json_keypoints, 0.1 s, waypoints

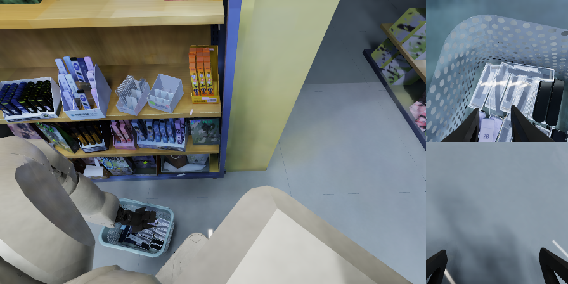R 473 -328 52, 77 -6 -63, 3 -99 13, 89. L 83 437 111, 39 -43 -82, -75 -66 -1, 30. Base. Head 40 58. Camera 106 86 1156, 41 35 -84, 65 -76 0
{"right": {"points": [380.4, -320.7, 127.4, 471.5, -273.6, 44.7, 475.1, -381.5, 58.8]}, "left": {"points": [36.4, 488.2, 209.3, 64.1, 420.4, 110.9, 101.6, 453.8, 111.3]}, "base": [0.0, 0.0, 0.000], "head": [0.703, 1.016]}

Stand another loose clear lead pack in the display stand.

{"right": {"points": [380.2, -320.4, 127.4, 471.6, -273.6, 44.8, 475.0, -381.5, 59.2]}, "left": {"points": [36.0, 487.9, 206.2, 63.0, 419.5, 108.0, 101.3, 453.4, 108.2]}, "base": [0.0, 0.0, -0.001]}
